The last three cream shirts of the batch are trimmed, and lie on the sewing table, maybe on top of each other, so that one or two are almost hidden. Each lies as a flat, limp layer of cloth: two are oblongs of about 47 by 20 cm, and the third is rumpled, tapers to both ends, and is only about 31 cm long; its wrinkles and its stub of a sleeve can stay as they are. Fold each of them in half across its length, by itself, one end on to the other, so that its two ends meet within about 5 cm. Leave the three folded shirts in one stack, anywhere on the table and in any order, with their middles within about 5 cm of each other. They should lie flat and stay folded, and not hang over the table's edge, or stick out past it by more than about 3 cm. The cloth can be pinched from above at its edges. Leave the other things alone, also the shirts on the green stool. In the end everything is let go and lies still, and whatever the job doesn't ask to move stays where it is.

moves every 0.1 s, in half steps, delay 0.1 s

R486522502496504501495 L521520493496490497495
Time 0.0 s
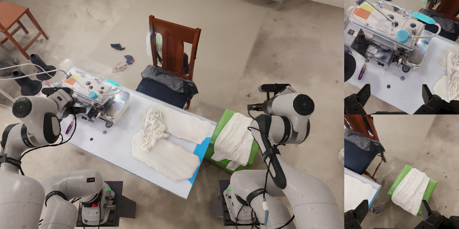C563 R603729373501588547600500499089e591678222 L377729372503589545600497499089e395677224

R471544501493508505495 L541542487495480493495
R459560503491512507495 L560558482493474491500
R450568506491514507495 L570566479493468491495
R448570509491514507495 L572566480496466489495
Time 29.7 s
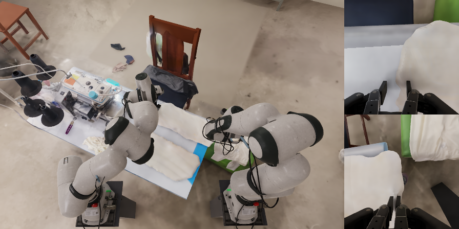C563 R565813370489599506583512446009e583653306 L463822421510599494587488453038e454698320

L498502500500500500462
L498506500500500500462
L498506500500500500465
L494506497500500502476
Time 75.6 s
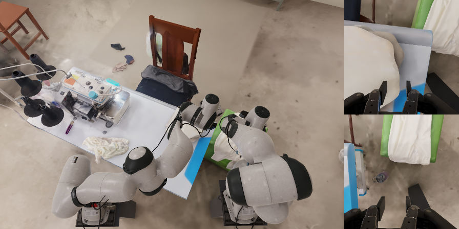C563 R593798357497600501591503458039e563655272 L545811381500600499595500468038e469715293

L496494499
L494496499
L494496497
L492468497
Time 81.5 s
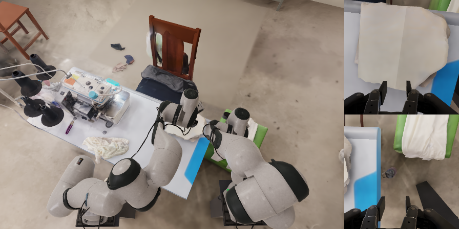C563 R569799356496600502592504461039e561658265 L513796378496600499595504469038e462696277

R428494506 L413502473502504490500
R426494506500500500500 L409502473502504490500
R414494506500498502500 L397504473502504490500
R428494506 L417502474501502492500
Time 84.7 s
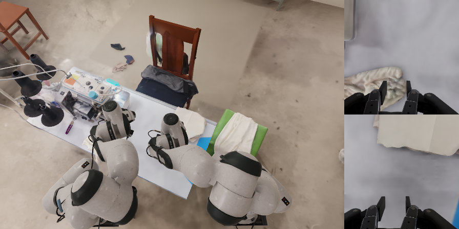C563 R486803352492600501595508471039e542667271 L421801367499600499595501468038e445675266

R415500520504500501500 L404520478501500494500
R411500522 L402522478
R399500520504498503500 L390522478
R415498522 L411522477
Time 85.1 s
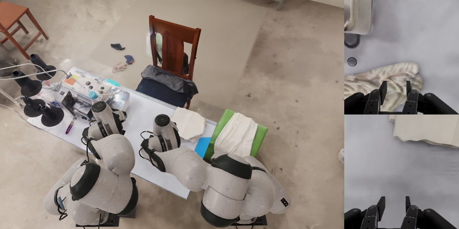C563 R476804351492600501596508472039e537671270 L409802367500600499595500469038e445673272

R411498522 L409522477499500494500
R407498521 L407522476
R395496521504500503500 L394524476e471472574
R409494521 L413522473
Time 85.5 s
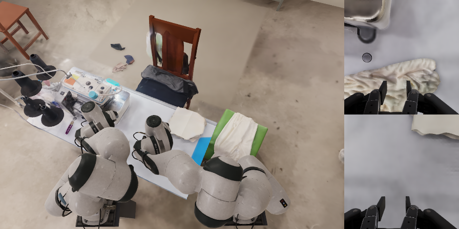C563 R467805351492600501596508473039e532676270 L397803367501600499595498470038e443671280

R407496521504498503500 L411524473499502496500
R403496520 L409524473
R391496520503498505500 L397526475498502498500
R407492521 L417526474
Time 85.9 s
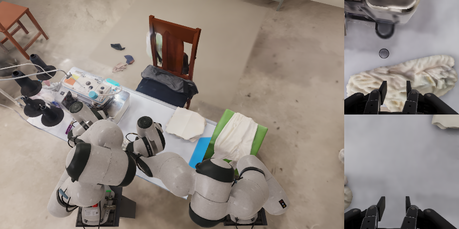C563 R456806351492600502596509475039e527681270 L385804368503600500596497471038e440668290

R403492520 L419526474
R399492520501500504500e460554511 L418526478496504497500
R391490518 L413526477496504497500
R403490520503498505500 L427524478496504497500
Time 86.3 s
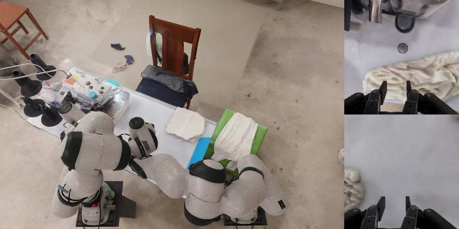C563 R445807350491600501597509476039e522687271 L371805368504600500596496472038e434666302

R411492522503498505500 L437522477496504497500
R420490519503500505500 L447520477496506497500
R424486518503500507500 L453520476496506499500
R428482518503500507500 L460520475496506499500e468496533
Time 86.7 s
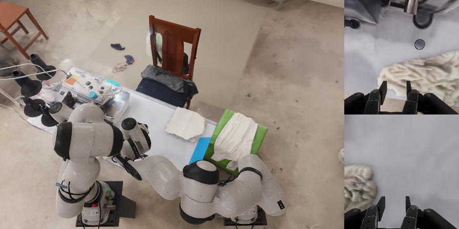C563 R438809351491600502597509477039e519692271 L362806369506600499596494473038e428664309

R434480517501500506500 L466520474498506500500
R440480516 L472518473498506500500
R444478517 L478518472496506499500
R449478516 L480518472496506499500
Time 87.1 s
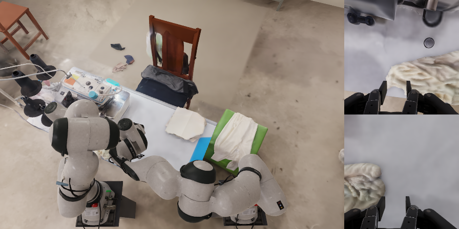C563 R433810351491600502597510478039e517695273 L357807369507600499596493473038e425665314

R449476516 L483518471496506499500
R449476514 L481516470496506499500
R453476514 L487516469496506499500
R459476513 L493514470496506499500
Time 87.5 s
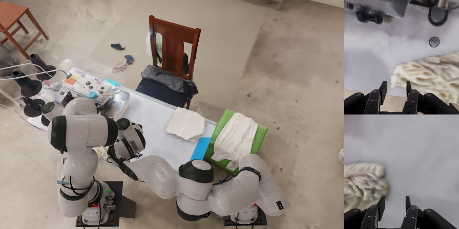C563 R430810351491600502597510477039e516697274 L354807369507600499596493473038e423665316

R465474514 L501514470498506500500
R467474515 L503514468498506502500
R467472515 L503516468496506501500
R467472515 L503516468496504501500
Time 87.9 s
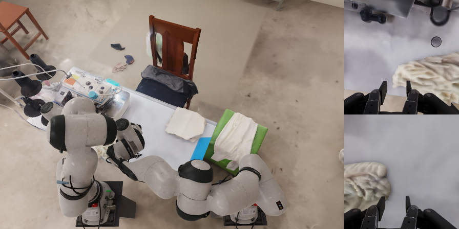C563 R429810351490600502597510477039e516698274 L353807370507600499596493473038e422665317

R474476512 L501514470
R482484509 L500510476
R493492505 L499506484
L501502494
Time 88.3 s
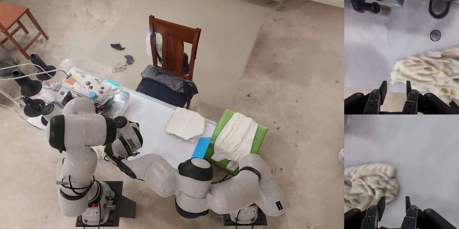C563 R425807353488599502597512477039e516698276 L353809366507600497596493471038e422664317

R502502498
R505504497
R504502499
R504500501
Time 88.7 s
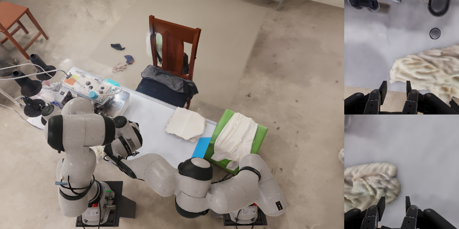C563 R425807353488599502597512477039e516698276 L353809365507600497595493471038e421664317

hold
hold
hold
R500520502 L495518505501500496500
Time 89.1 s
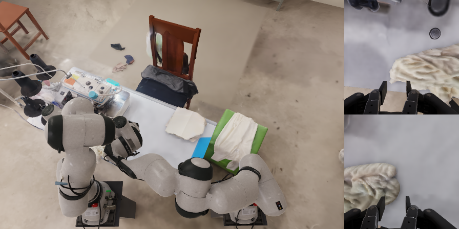C563 R425807353488599502597512477039e515698276 L354809365507600497595493471038e421664317

R497538504 L490534509499500494500
R495546505 L488542510499500492500
R491550507 L486540514502498490500
R486544510 L487534518504498490500
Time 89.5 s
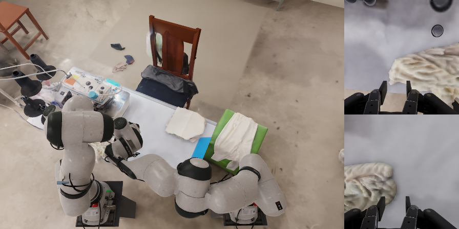C563 R427812352491600502597509477039e515700276 L353814365508600495595490470038e418665322

R482538511503500507500 L491528517503498492500
R482524509501500506500 L493520515
R483520507501500506500 L494518511
R483518507501500506500 L494520509
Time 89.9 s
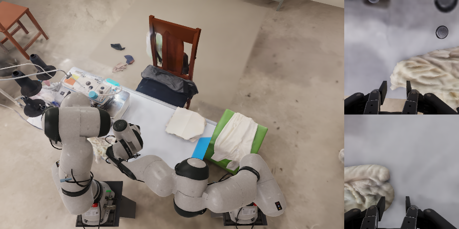C563 R427817353491600503597509477039e513703277 L352817366511599495595488470038e415666326

R483516507501500508500 L493520507
R483518507501500508500 L489524504
R483520505501500506500 L487524504
R485520506501498506500 L487524504
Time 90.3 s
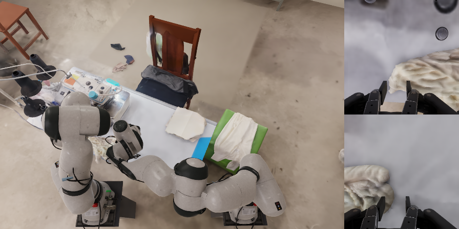C563 R427819353491600502597509477039e513704277 L353819366512599495595487470038e414667327

R483514507501498506500 L487518506
R483510507501500508500 L487514506
R485504508501500508500 L487510506
R485502508501500508500 L487510506
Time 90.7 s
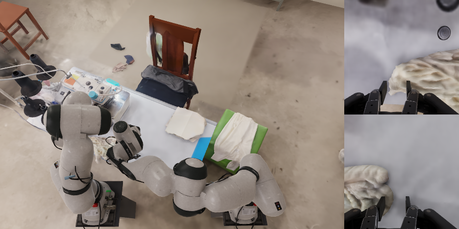C563 R426820353491600503597509477039e513705277 L353820366512599495595487470038e415668329

R485502506501498506500 L487508506
R485502506501498506500 L487508504
R487504504501498506500 L489508502
R491504503 L494506501
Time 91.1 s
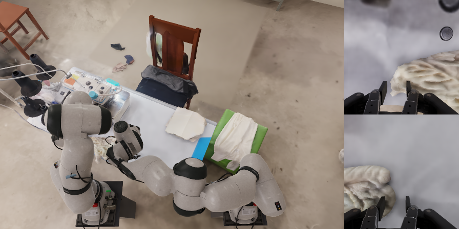C563 R425820353490599503597511477039e512705278 L352821367512599496595488471038e415669330

R497504504 L498504502
R500502502
hold
L504498501
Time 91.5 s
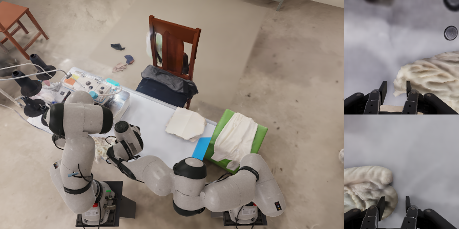C563 R424821354488599503597512477039e512706278 L351822367511599496595489471038e415670331

L504498499
L504498499
L504498499
L504498499
L504498499
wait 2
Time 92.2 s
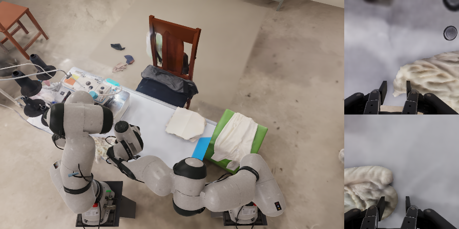C563 R424821354488599503597512478039e512706278 L351822367511599496595488471038e415670331

R500498498500500500461 L502500500500500500462
R500498498500500500461 L500502500500500500462
R502500498500500500464 L500502500500500500465
R504500499498500498474 L500502502500500500476
